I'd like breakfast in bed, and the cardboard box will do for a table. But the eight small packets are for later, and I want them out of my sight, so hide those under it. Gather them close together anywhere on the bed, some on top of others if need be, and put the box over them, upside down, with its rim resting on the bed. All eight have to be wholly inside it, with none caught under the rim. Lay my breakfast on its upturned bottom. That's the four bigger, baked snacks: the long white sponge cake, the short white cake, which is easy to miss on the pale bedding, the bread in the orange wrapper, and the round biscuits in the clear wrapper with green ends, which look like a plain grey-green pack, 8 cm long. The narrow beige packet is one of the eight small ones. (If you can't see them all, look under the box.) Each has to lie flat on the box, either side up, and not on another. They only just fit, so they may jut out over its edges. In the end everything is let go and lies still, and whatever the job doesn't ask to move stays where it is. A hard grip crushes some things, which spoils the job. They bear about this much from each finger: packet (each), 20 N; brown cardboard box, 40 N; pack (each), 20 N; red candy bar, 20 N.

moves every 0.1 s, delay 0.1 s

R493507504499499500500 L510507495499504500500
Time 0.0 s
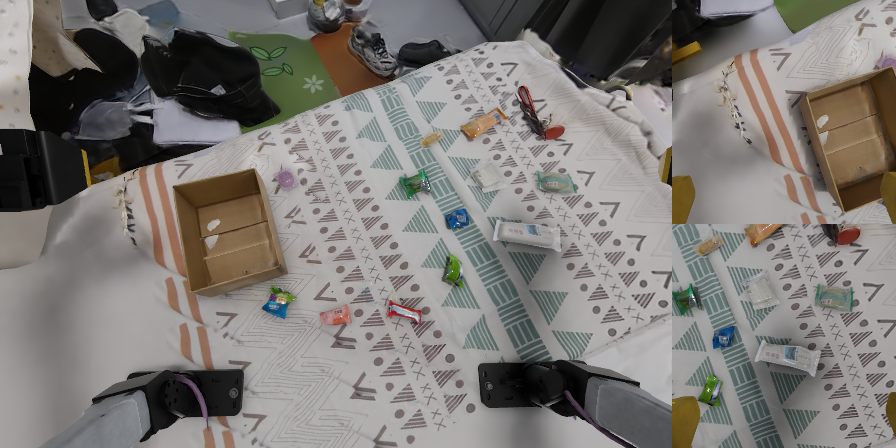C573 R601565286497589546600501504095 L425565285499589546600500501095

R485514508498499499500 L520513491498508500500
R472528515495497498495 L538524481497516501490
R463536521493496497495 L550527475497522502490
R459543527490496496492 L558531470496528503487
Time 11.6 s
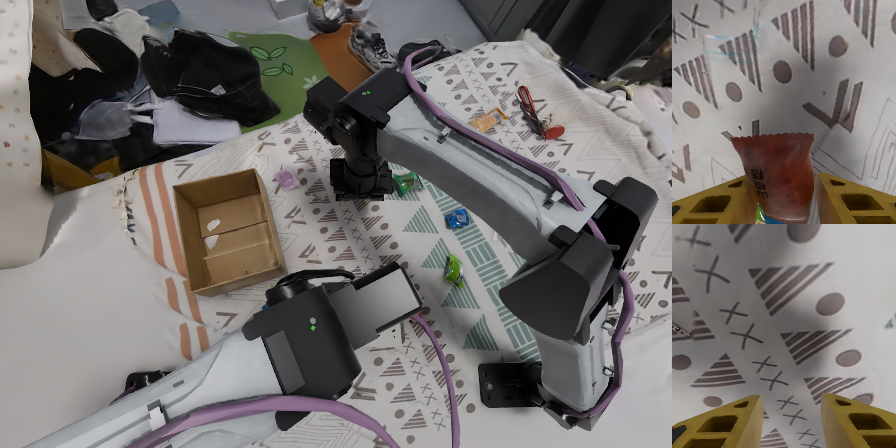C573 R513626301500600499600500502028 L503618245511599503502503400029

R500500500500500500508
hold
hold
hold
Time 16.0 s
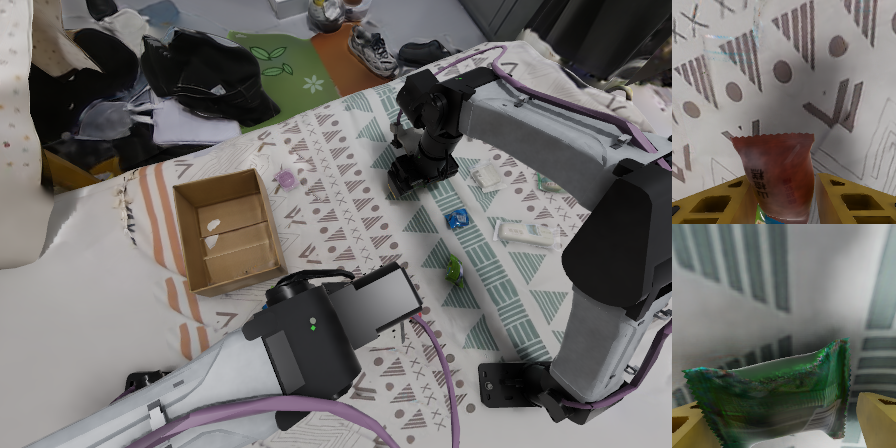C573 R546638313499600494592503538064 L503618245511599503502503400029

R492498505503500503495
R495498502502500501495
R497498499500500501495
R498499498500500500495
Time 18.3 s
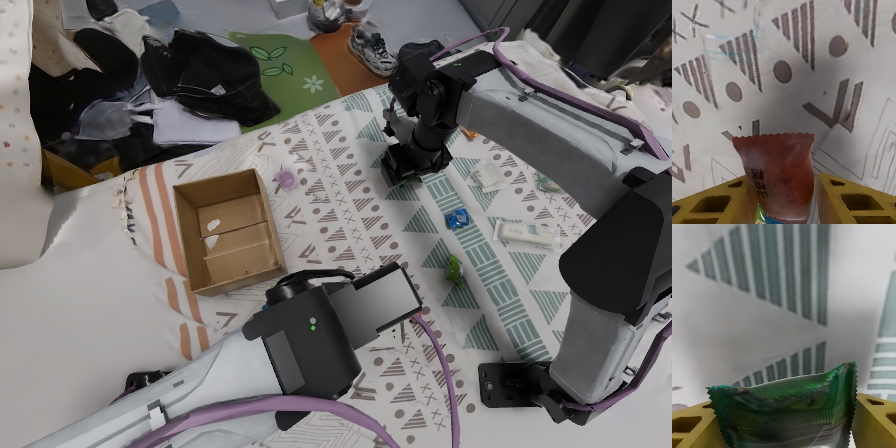C573 R535629313495600499594505534055 L503618245511599503502503400029

R448485467498529498500
R450491471499530498500
R465502481499525498500
R478514487497520497500
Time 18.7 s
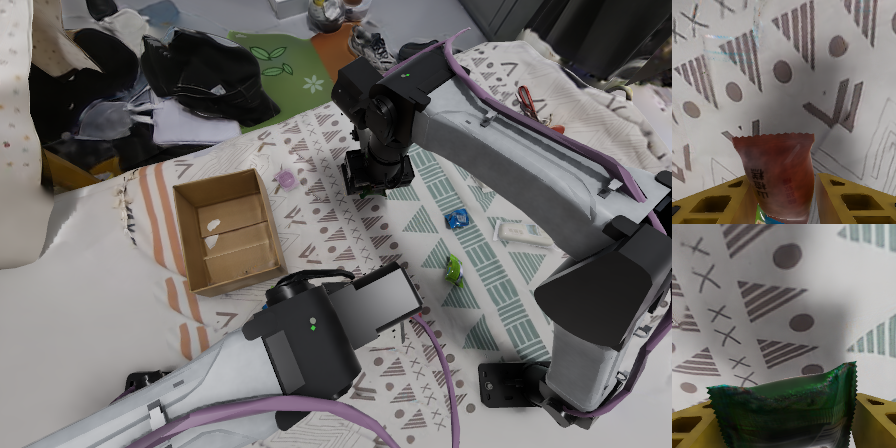C573 R515621303492600502599508514055 L503618245511599503502503400029

R494520493496514496500
R502518500497510496500
R505511503499506496500
R505509504499504497500
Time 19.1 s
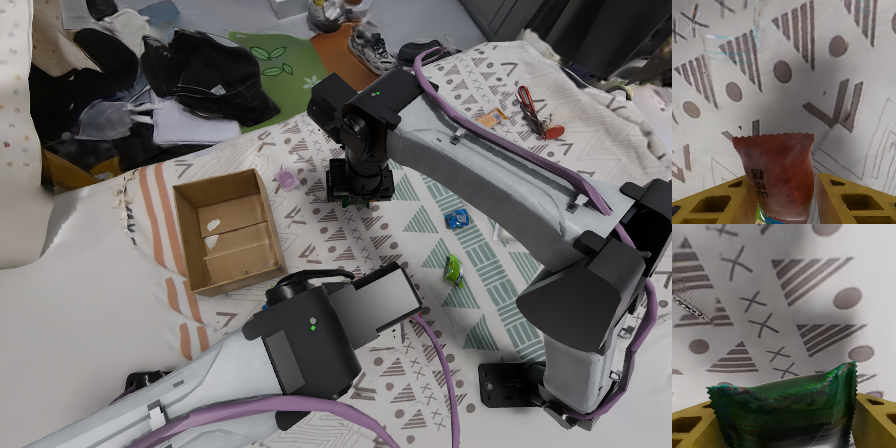C573 R512624300493600499600507504055 L503618245511599503502503400029

R506509504499503497500
R507510504499503497500
R506509502499502497500
R505507503500501497500
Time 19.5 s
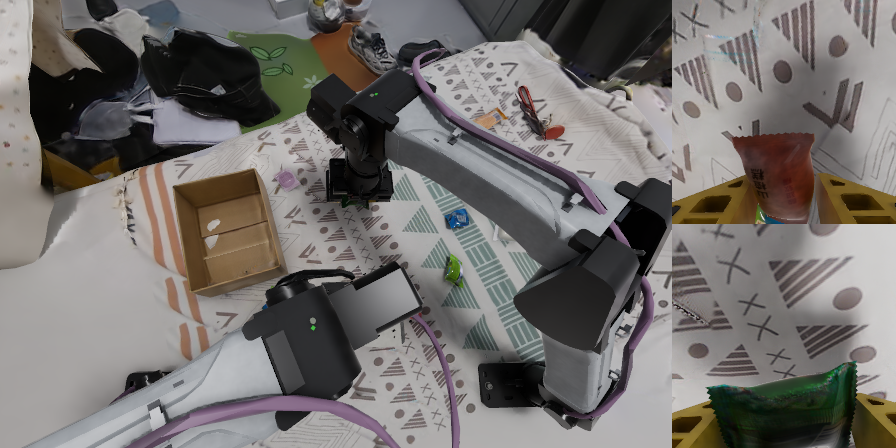C573 R512626300494600499600506503055 L503618245511599503502503400029

R505504503
R504501502
R503499501
hold
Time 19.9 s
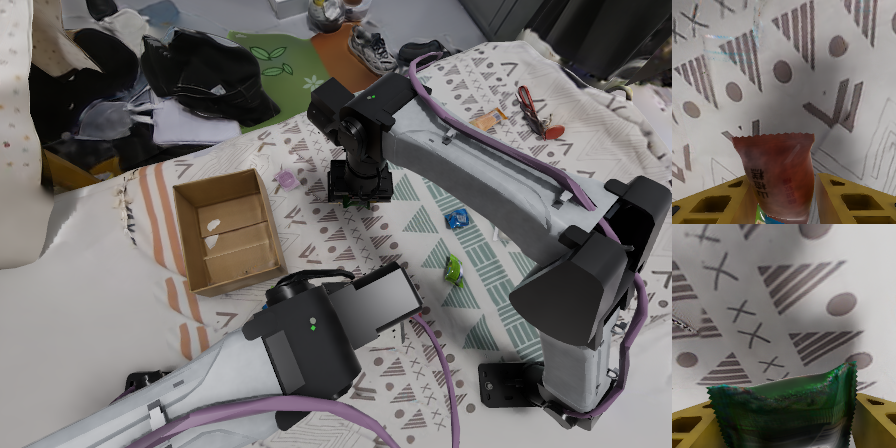C573 R513627301496600499600504502055 L503618245511599503502503400029

hold
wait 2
R500510499
R500521499
R500527499
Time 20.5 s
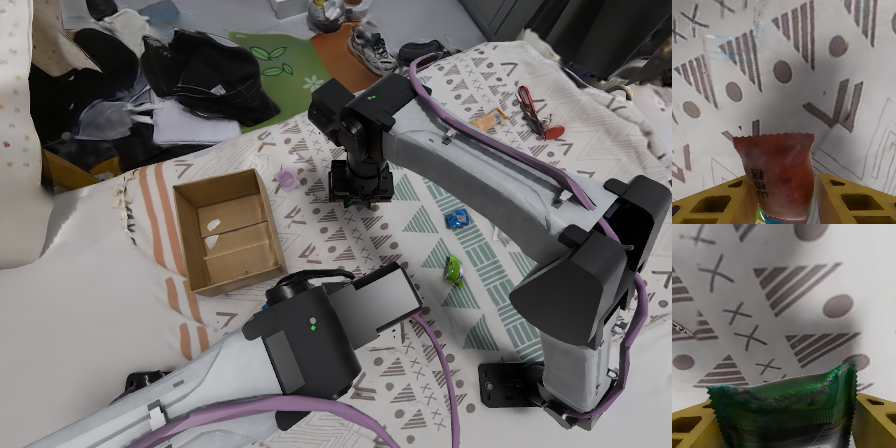C573 R514629300497600498600503502055 L503618245511599503502503400029

R497526502
R495516505502500503500
R494510505502500503500
R496506504501500502514
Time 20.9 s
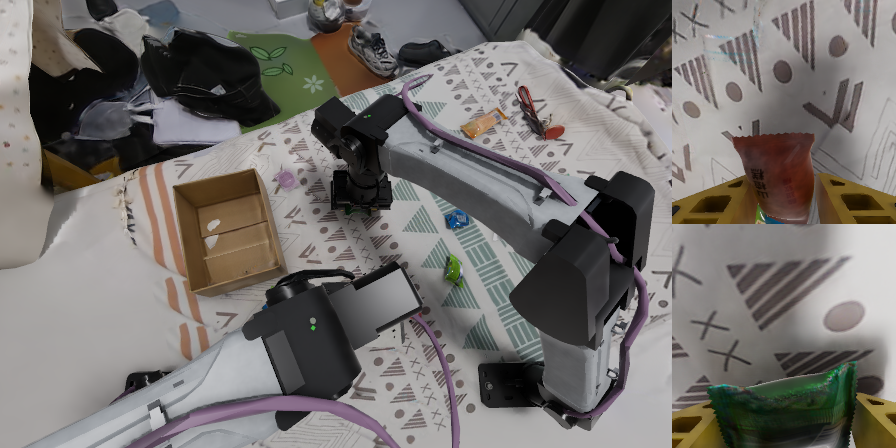C573 R514635300497600498600503502055 L503618245511599503502503400029

R497504502500500501510
R498502501
R498500501
R500488501
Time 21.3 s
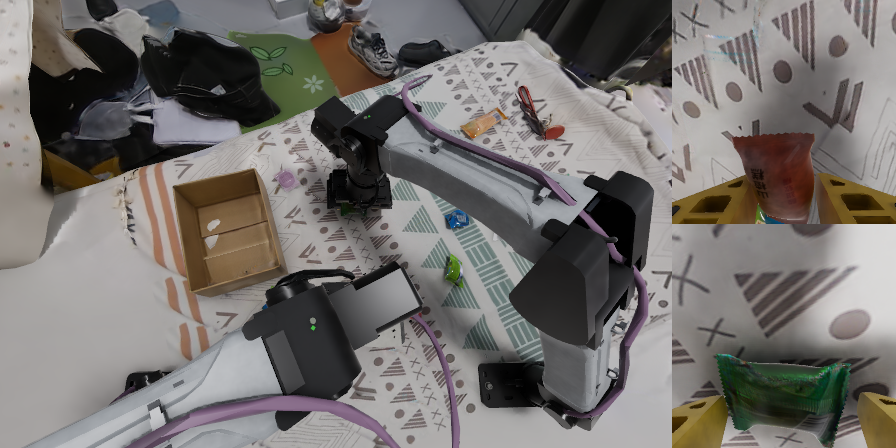C573 R514635301497600499600504502066 L503618245511599503502503400029

R501475501
R521466499
R541462497
R564466493
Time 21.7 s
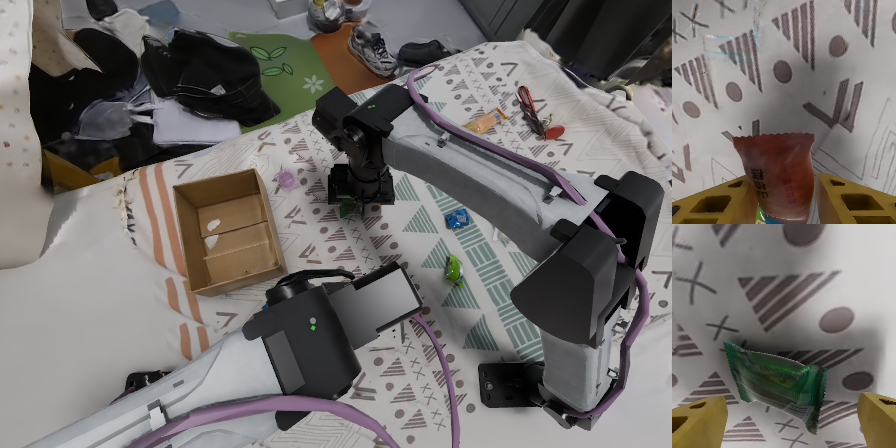C573 R518631301498600497600502500066 L503618245511599503502503400029

R574466494501498502500
R575472495503496503500 L503501512
R571479497504495504500 L506503523
R569484497504494504500 L513505545
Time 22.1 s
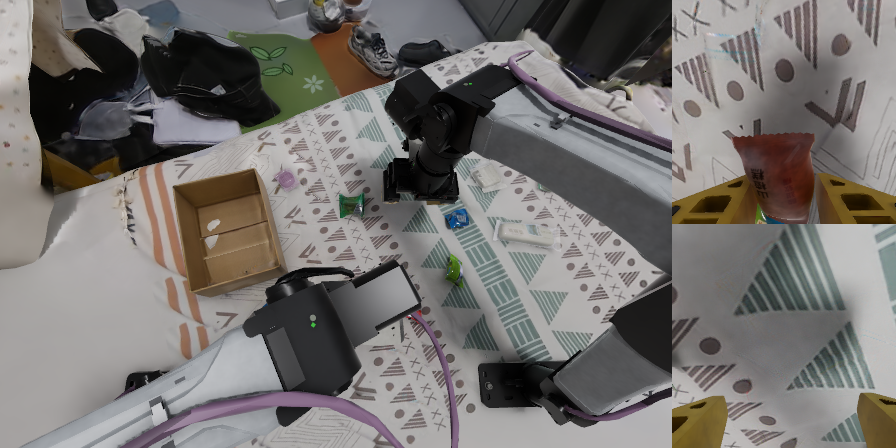C573 R545623298499600495600501496066 L502620248509600502503502400029

R569485498504493504500 L520504559
R567484498505492504500 L525504570501503498500
R564484498505492503500 L526504573501504497500
R550486498504491503500 L526505571500505497500
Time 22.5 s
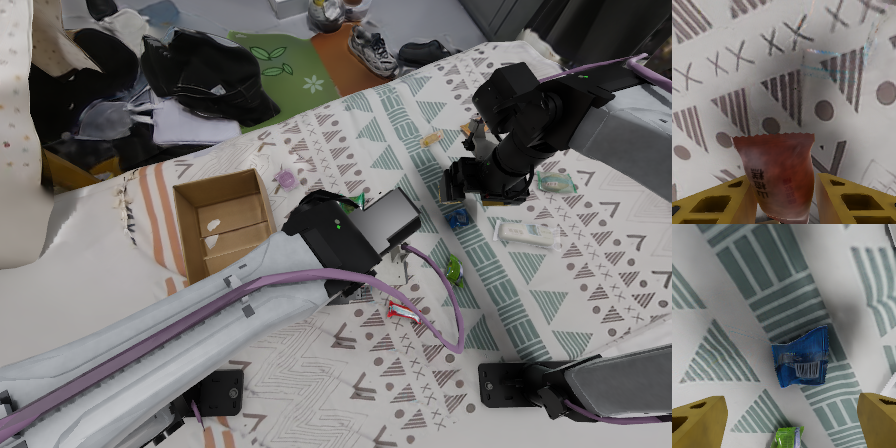C573 R571621297497600496600503494066 L508623270508600504507503400029

R539488498504491502500 L524505569500505497500
R519491498503491502500 L521505561499506499500
R506492497502492502500 L518505554498505499500
R498492498503494502500 L515507546497505500500
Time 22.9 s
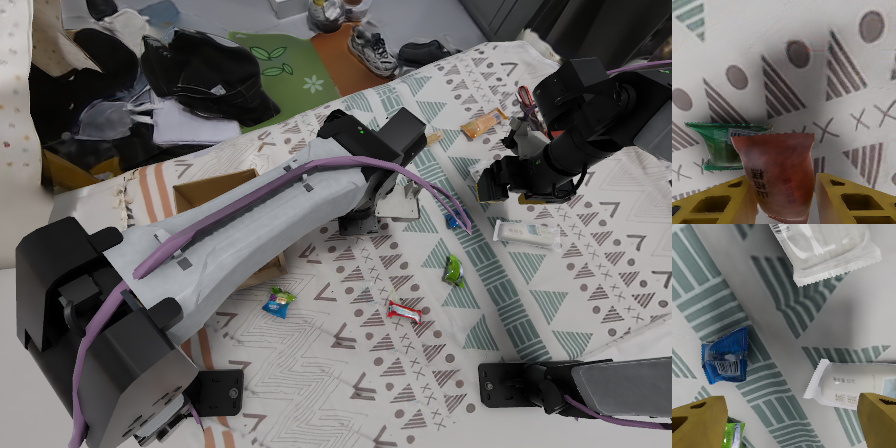C573 R581620297497600497600503498066 L516625295511599506506506400029

R496492498503495502500 L512509540496504500500
R496492498503496502500 L509516532496504501500
R496492498503497502500 L507522526495504501500
R497493499502498501500 L504526512495503501500
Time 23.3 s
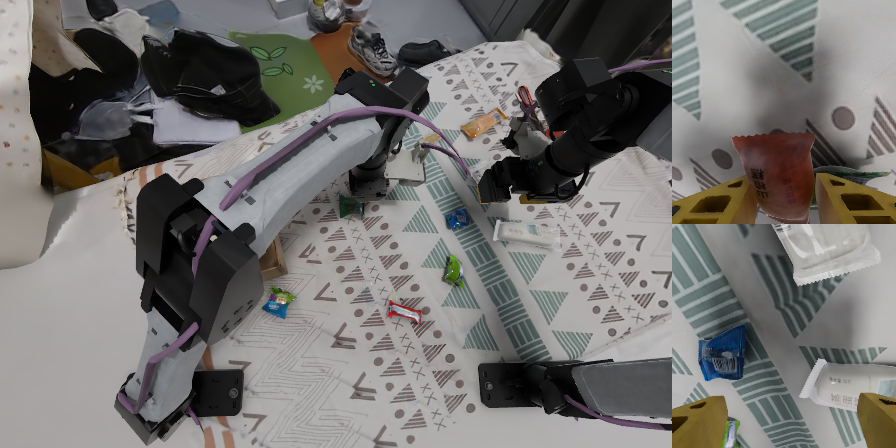C573 R581619297496600498600504500066 L520630310511599507505506400029

R497496499 L503526503495503501500
R498499499 L501517496496502500500
L503509496497502499500
L503506496498502498514
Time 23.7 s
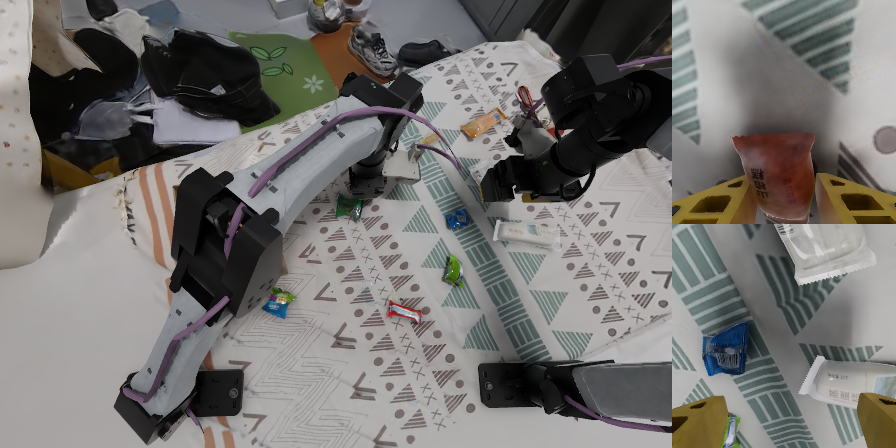C573 R581618297496600499600504501066 L519635312509599504504504400029

L503505496498502499510
L503502496
L503497497
L501485497
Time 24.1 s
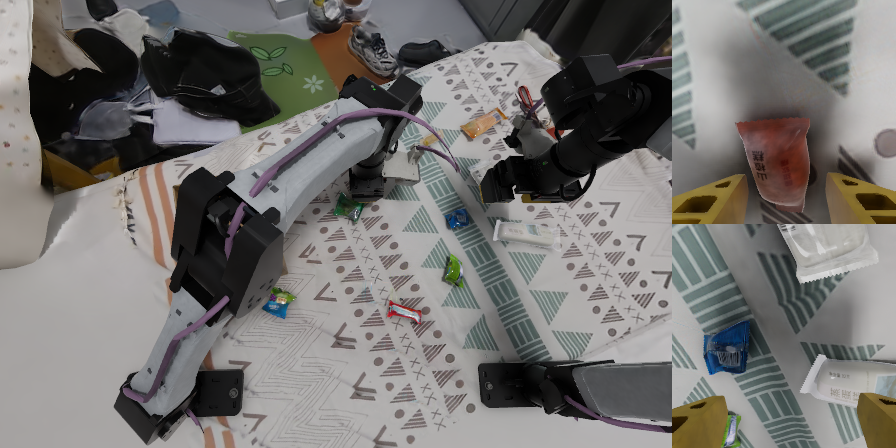C573 R581618297496600499600504501066 L519636312509599504503504400039

L499472498
L477464501497492501511
L455462502496484504511
L428469503493473509520
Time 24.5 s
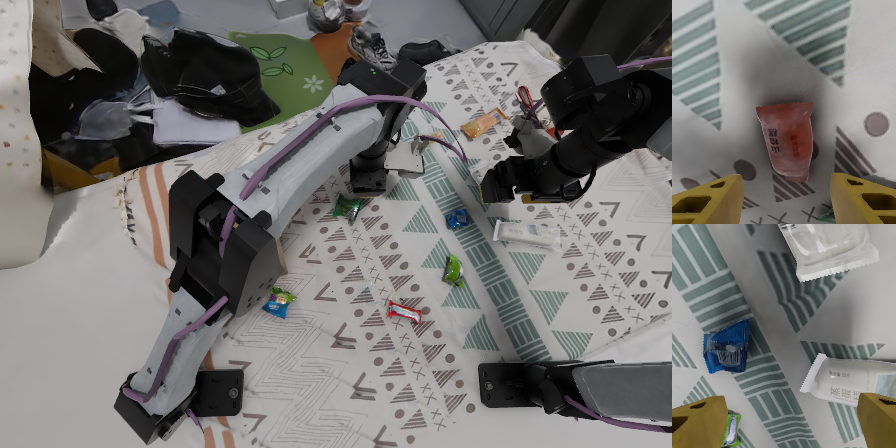C573 R581618297496600499600504501066 L516629313509600503507502400050

L415466505494465511514
L413466506496462512515
L416471503497462513509
L434481499497471510505
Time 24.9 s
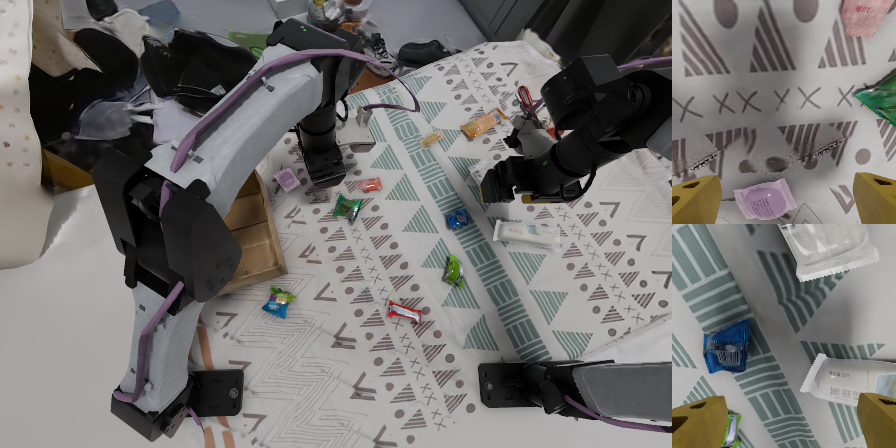C573 R581618297496600499600504501066 L489623318498600498542499409071

L450488496498480508500
L473490494499489505500
L488488495501495503500
L497485496502498501500
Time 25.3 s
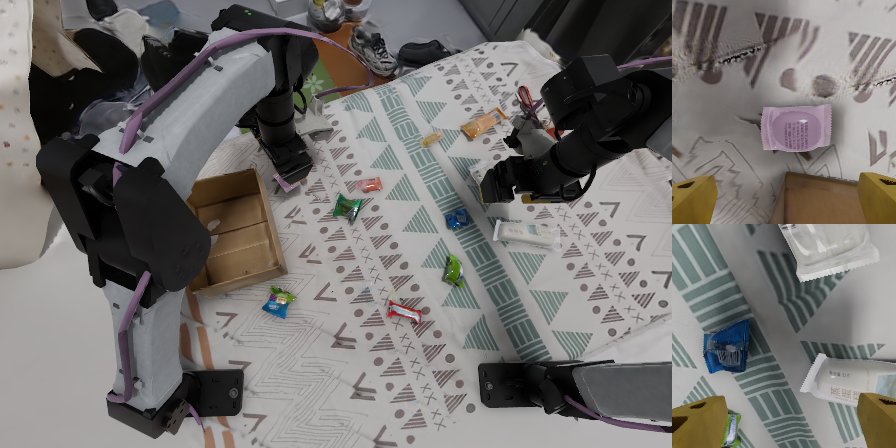C573 R581618297496600499600504501066 L476624318492599493557499418071

L499485496
L500485495
L500485495
L499486496
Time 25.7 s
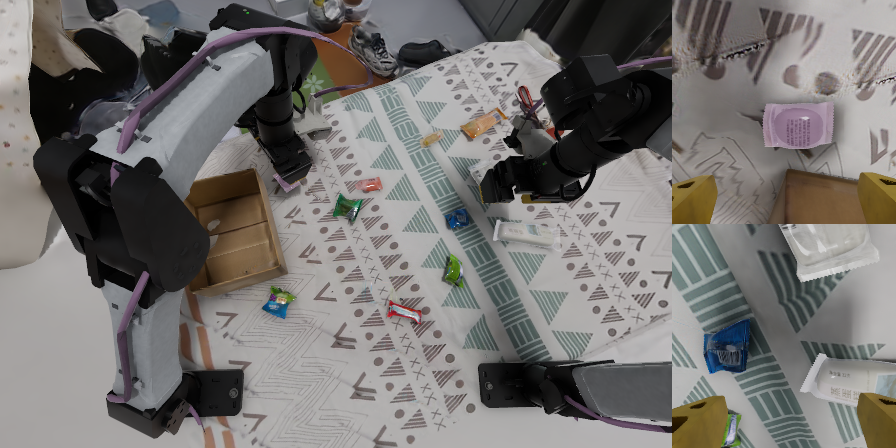C573 R581618297496600499600504501066 L476622318492600494557500418071

L499491497
L500497498
L500502499
L501503499
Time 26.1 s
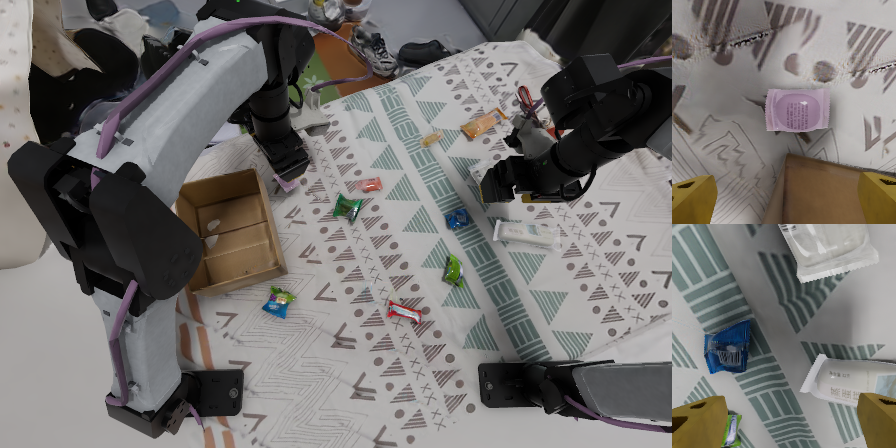C573 R581617297496600499600504501066 L476619317492600496558501419071

L501503500
L501503500
L501503500
L500503500
L500503500
L500502501
L501502501
